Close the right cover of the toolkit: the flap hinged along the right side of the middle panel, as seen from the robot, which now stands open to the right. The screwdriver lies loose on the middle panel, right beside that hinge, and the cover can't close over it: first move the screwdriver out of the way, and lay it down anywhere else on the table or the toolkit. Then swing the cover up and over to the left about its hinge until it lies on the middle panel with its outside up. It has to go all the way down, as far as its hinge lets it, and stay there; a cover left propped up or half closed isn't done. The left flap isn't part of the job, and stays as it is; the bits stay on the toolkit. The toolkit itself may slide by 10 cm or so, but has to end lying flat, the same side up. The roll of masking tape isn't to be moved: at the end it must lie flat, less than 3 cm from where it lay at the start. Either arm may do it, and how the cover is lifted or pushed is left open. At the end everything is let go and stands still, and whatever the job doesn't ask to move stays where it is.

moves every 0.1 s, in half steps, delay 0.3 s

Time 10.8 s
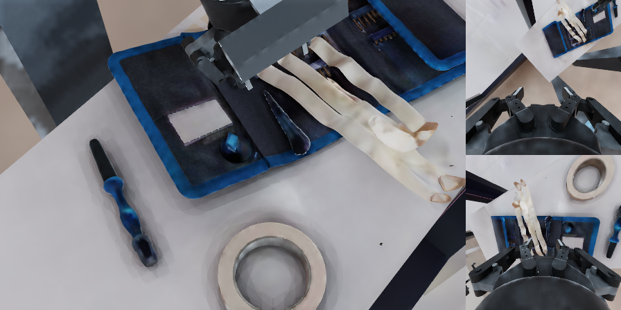C563 R510616333522597512415525454055 L570546426501600499401501489085

R559556530
R551560525
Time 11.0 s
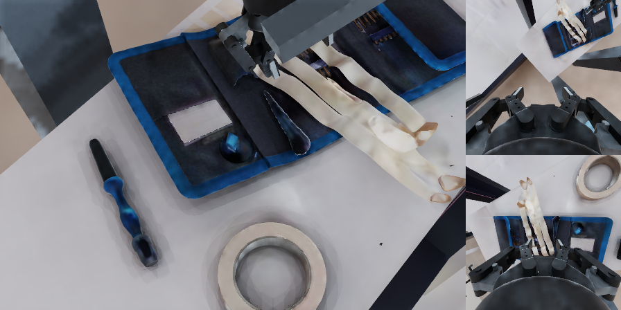C563 R517618337521597511415524453055 L570546426501600499401501489085

R536562518
R527558512
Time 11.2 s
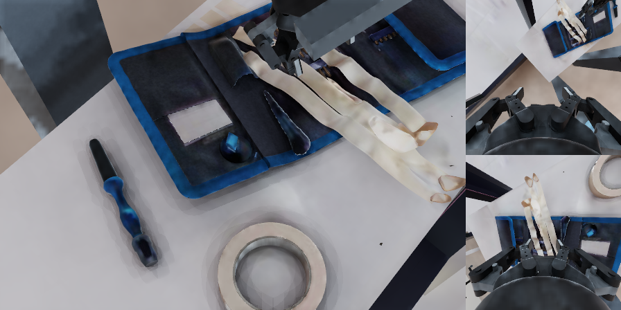C563 R523622340521597511415524453055 L570546426501600499401501489085

R517546506
R511538504
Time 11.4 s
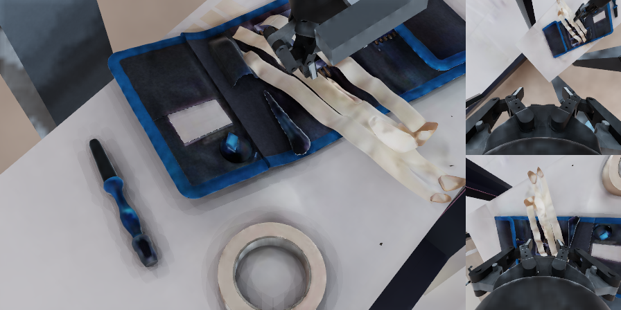C563 R527628343521597511415524453055 L570546426501600499401501489085

R506526502
R504520501
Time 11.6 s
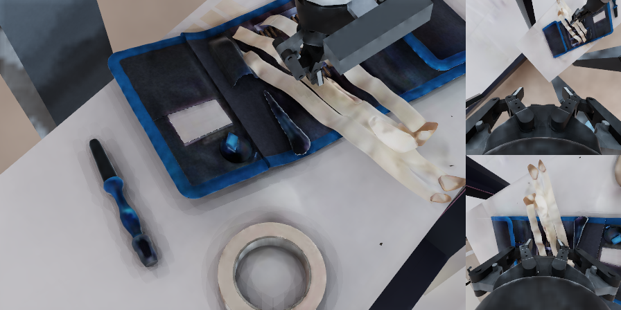C563 R529633344521597511415524454055 L570546426501600499401501489085

R503514499
R503514499
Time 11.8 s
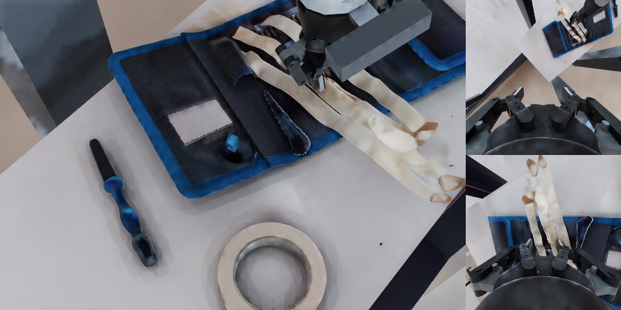C563 R530636344521597511415524454055 L570546426501600499401501489085

R503512499
R502512501
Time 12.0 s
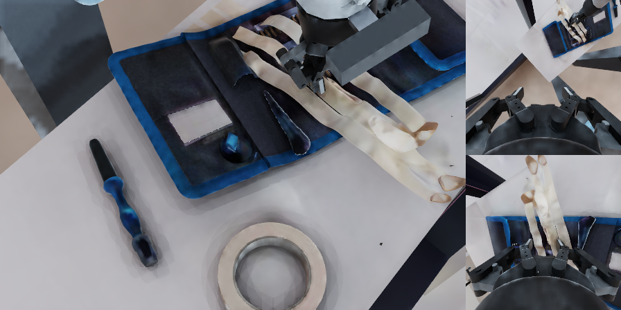C563 R530637344521597511415524453055 L570546426501600499401501489085

R500508500
R500504500
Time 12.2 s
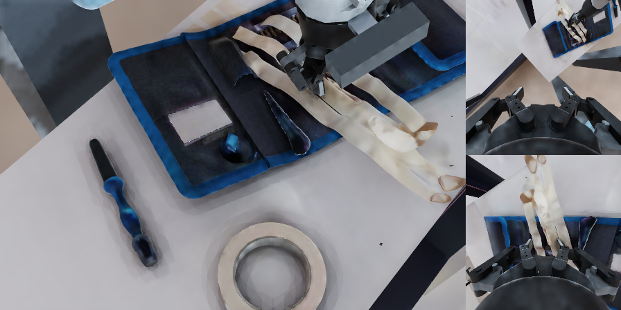C563 R530638344521597511415524454055 L570546426501600499401501489085

hold
hold
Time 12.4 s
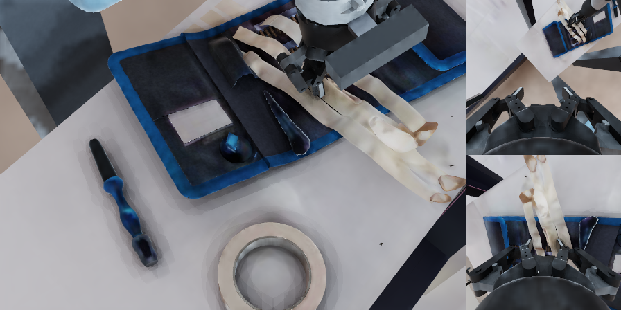C563 R530639344521597511415524453055 L570546426501600499401501489085

R501492498500500500530
R501484498500500500530
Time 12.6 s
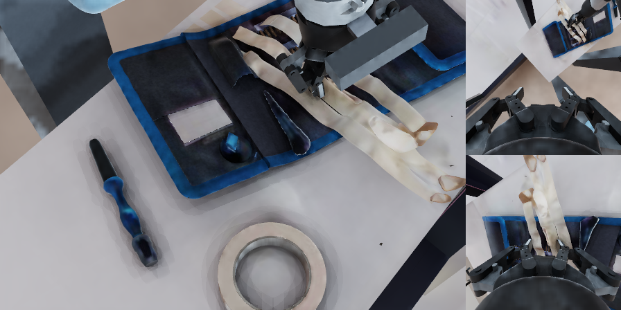C563 R530639344521597511415524453055 L570546426501600499401501489085

R499458497500500500529
R497440497499500502517
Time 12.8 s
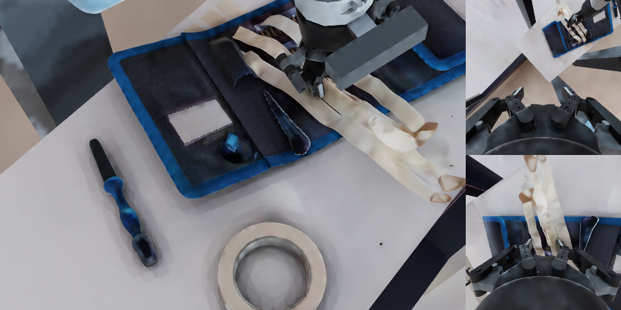C563 R530639344521597511415524453055 L570546426501600499401501489085

R481414487495500507505
R467404479493500514500
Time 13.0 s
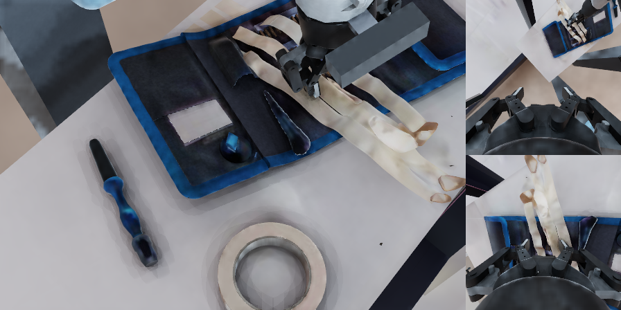C563 R530637345521597511415524454074 L570546426501600499401501489085

R452400469489500519500
R447404466487500523500
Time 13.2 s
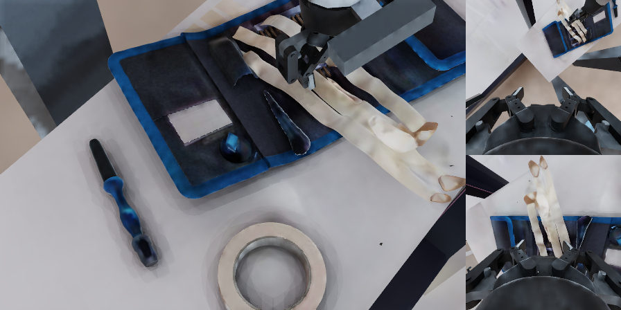C563 R530632344520597511415523453085 L570546426501600499401501489085

R450418469488500521500
R456430473489500519500
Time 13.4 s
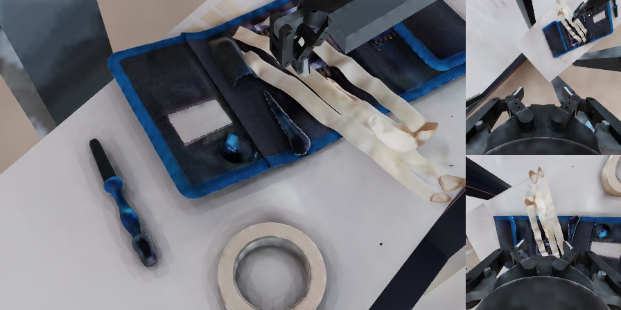C563 R526623342515598509414518453085 L570546426501600499401501489085

R471454481491500512500
R480468484495500509500
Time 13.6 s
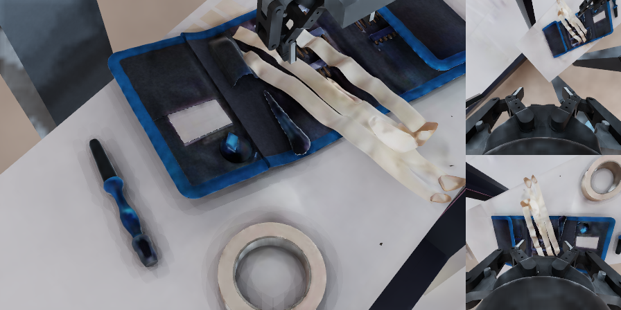C563 R521615340508600505413509452085 L570546426501600499401501489085

R492484493
R498492495
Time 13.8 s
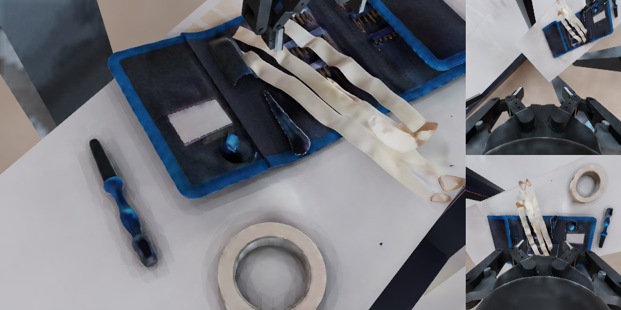C563 R517609338502600502412503452085 L570546426501600499401501489085

hold
hold
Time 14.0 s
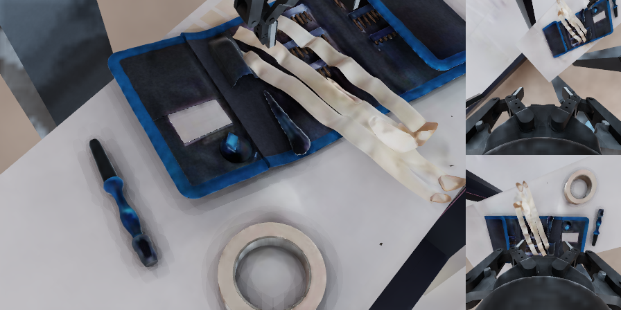C563 R516606337500600500412500452085 L570546426501600499401501489085

hold
R492502493502500494470
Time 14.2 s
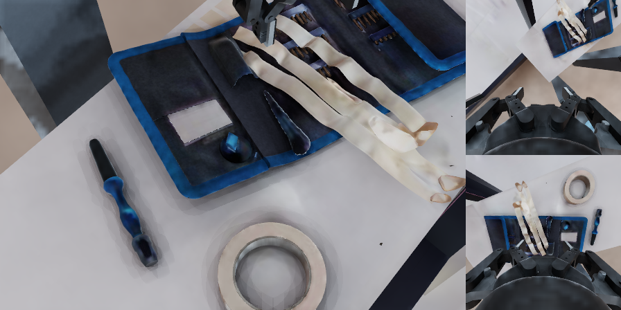C563 R516606337500600500412500452085 L570546426501600499401501489085

R483506489504500489470
R456514475513500477471
R438520467517500470486
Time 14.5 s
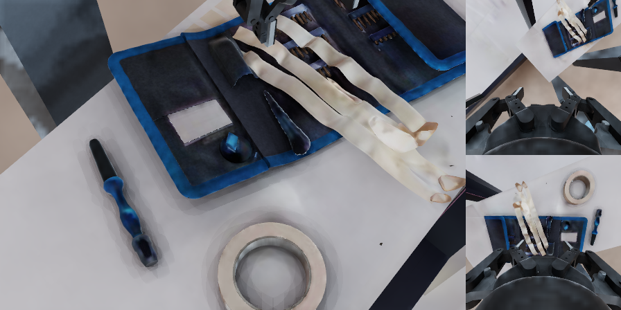C563 R516606336500600500412500452084 L570546426501600499401501489085

R413528453525500456500
R402534449527500450500
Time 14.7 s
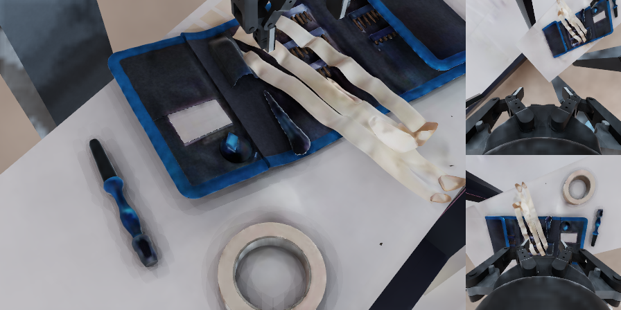C563 R513607335504600502412505452062 L570546426501600499401501489085

R393536444529500445500
R393536444528500446500
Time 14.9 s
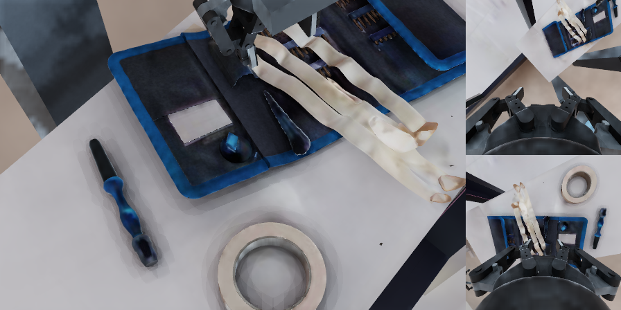C563 R507609332514599509413517453055 L570546426501600499401501489085

R407544451526500452500
R419552460524500458500
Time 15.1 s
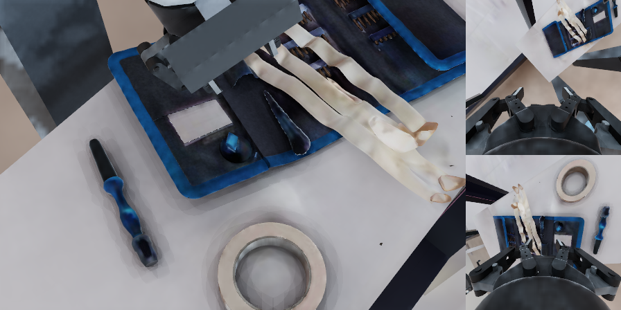C563 R498612327530594517418535455055 L570546426501600499401501489085

R448566474517500470500
R466572481510502478500
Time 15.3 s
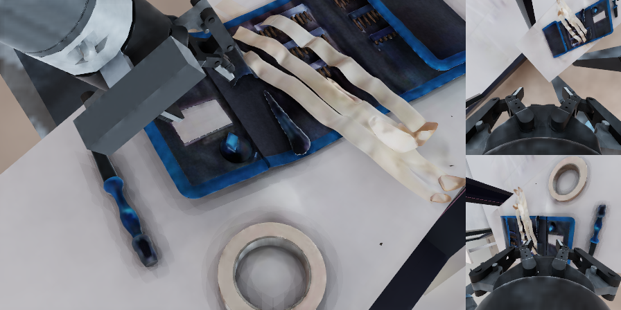C563 R488615321545586525425552459055 L570546426501600499401501489085

R491570495506502489500
R498562499503500491500
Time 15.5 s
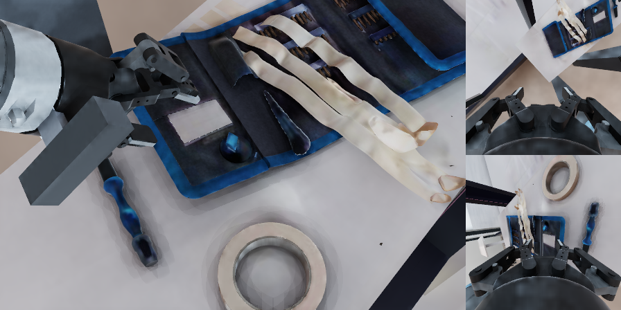C563 R481620318555577531432563463055 L570546426501600499401501489085

R514542509
R521526512
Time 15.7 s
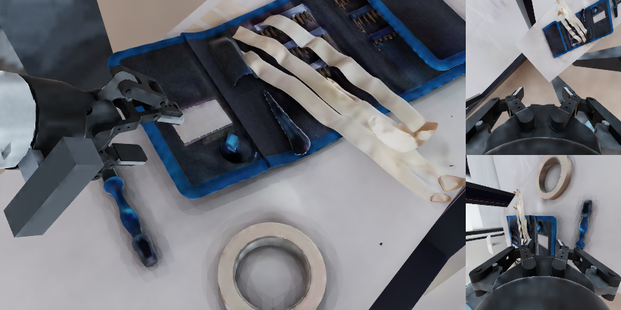C563 R479627317560573533436568465055 L570546426501600499401501489085

R523510513
R517504511
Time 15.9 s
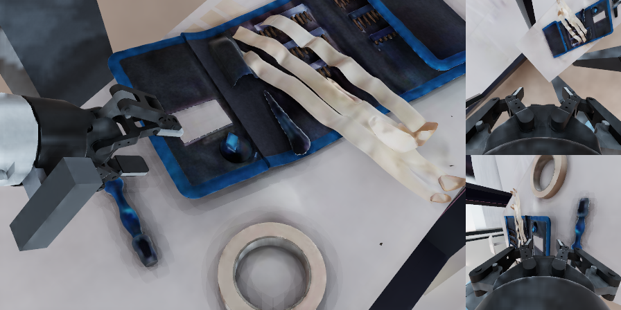C563 R479632317561571534437570466055 L570546426501600499401501489085

R510502508
R505500504
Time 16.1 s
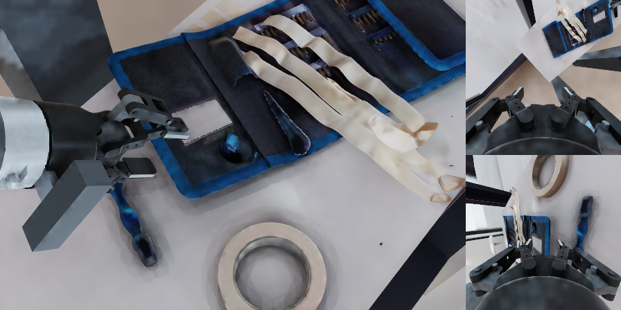C563 R481634317562571534438570465055 L570546426501600499401501489085

R501500503
hold
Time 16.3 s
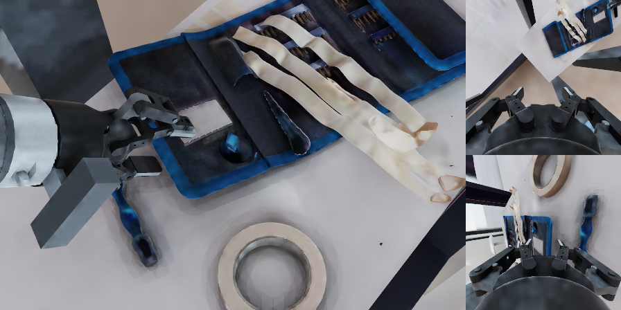C563 R482634318562571534438570465055 L570546426501600499401501489085

hold
hold
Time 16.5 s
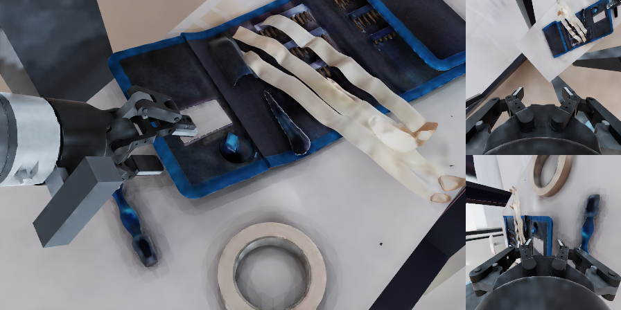C563 R482634318562571534438571466055 L570546426501600499401501489085

hold
R507500505
R514498507
R521482512497500508500
R523466513493500514500
R532446518487500523500
R539438523486500527500
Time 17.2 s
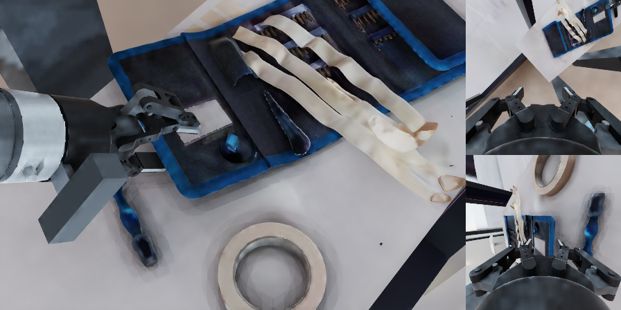C563 R484634319562571534438570466055 L570546426501600499401501489085

R551438529484500532500
R559446532481500534500
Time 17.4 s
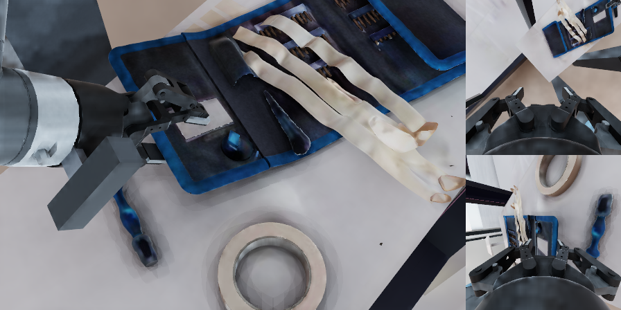C563 R486630321558575532434566464055 L570546426501600499401501489085

R569460538481500535500
R572466541481500535500
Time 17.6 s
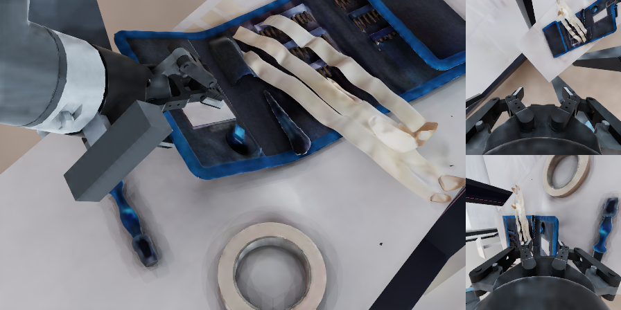C563 R490625323551581528429558461055 L570546426501600499401501489085

R576480543481500534500
R577488541483500530500
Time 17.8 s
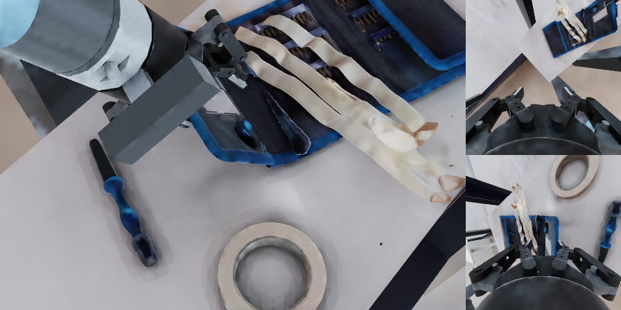C563 R495620326542588523423548458055 L570546426501600499401501489085

R579502540489500519500
R579510540495500509500
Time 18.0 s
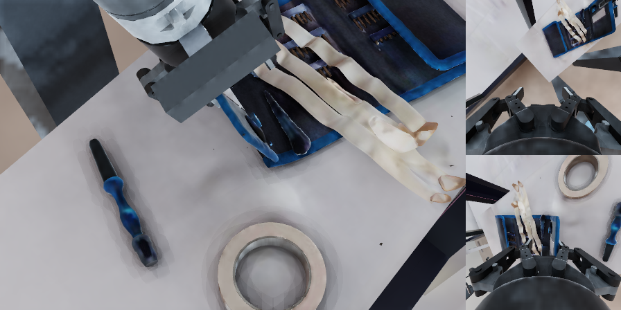C563 R502617330532593518418536455055 L570546426501600499401501489085

R575528540
R571542539
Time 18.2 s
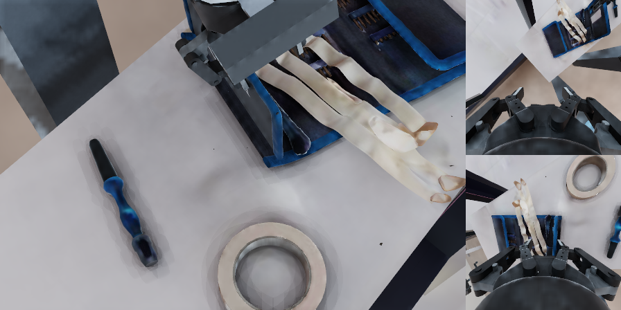C563 R509617334523596513415527454055 L570546426501600499401501489085

R559556530
R552562526
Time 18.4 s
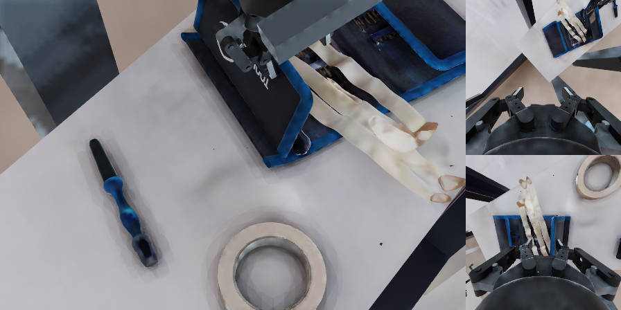C563 R516618337521597512415524453055 L570546426501600499401501489085

R536560518
R529558515
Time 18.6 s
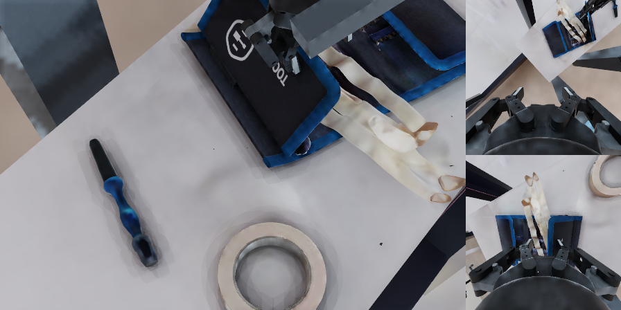C563 R522622341521597512415524453055 L570546426501600499401501489085

R516546508
R513540505
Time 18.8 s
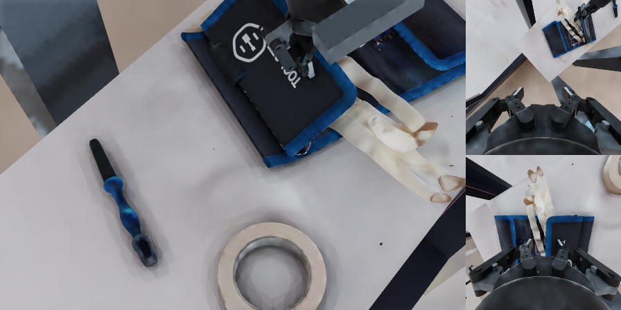C563 R527628343521597512415524453055 L570546426501600499401501489085

R506526502
R504520499
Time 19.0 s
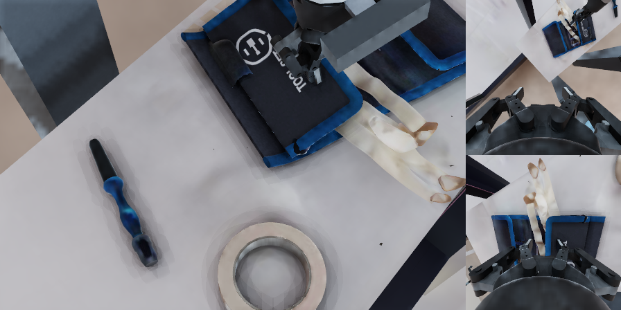C563 R529633344521597512415524453055 L570546426501600499401501489085

R503514499
R500514500
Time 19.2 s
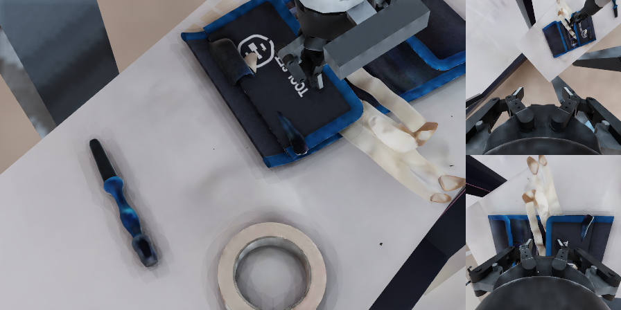C563 R530636345521597512415524453055 L570546426501600499401501489085

R500512500
R500510500
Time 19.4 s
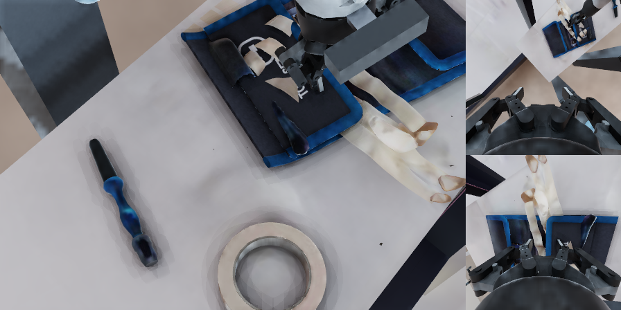C563 R530637345521597512415524453055 L570546426501600499401501489085

R500508500
R500504500
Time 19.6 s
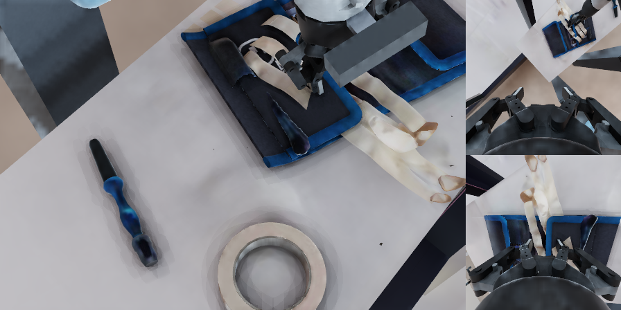C563 R530638345521597512415524453055 L570546426501600499401501489085

hold
hold
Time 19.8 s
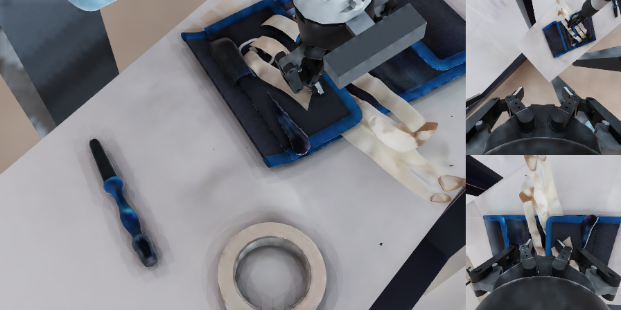C563 R530639345521597512415524453055 L570546426501600499401501489085

hold
R500492500500500500530
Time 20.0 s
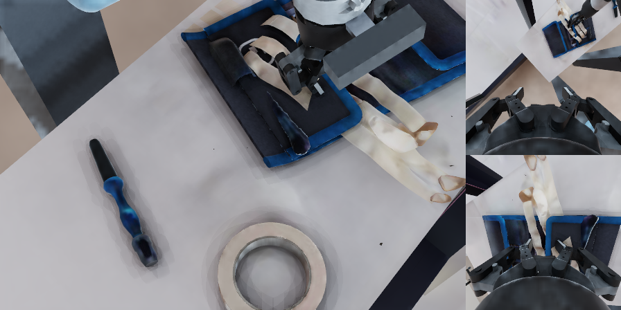C563 R530639345521597512415524453055 L570546426501600499401501489085

R500484500500500500530
R500458500500500500529
R498440499499500502517
